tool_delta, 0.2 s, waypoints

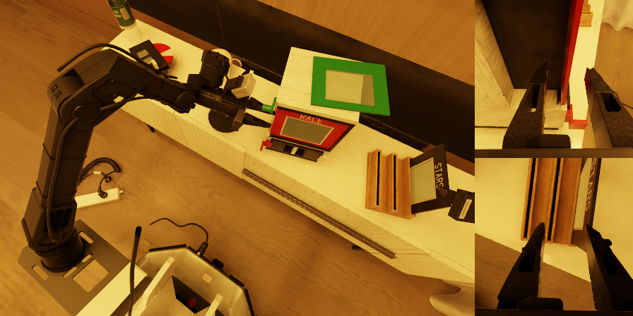R 450 450 106, 12 79 60, 99 -2 -16, 32. L 80 479 304, 94 21 -28, -28 0 -96, 30. Camera 919, 0 92 38, 100 0 0

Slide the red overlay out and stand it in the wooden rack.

R506461489506501490501 L503502516499500499501
